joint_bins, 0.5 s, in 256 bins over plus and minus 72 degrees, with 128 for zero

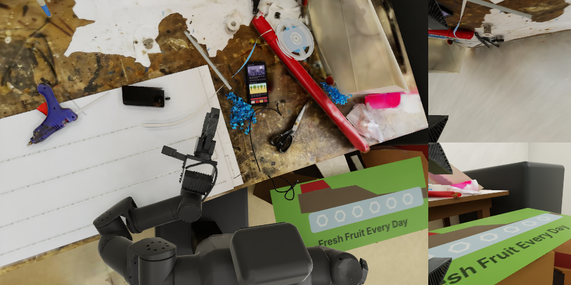R joints 97 -10 -22 -97 -139 18 62, -116 -536 17, 82 -50 -28, -23 16 -96, 108. L joints -8 35 -62 -138 87 -53 28, 443 60 197, 97 -23 0, 0 0 100, 108. Camera 299 200 1066, 3 -16 -99, 0 -99 16

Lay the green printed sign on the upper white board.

131 127 131 131 122 127 131 255 128 128 128 128 128 128 128 254
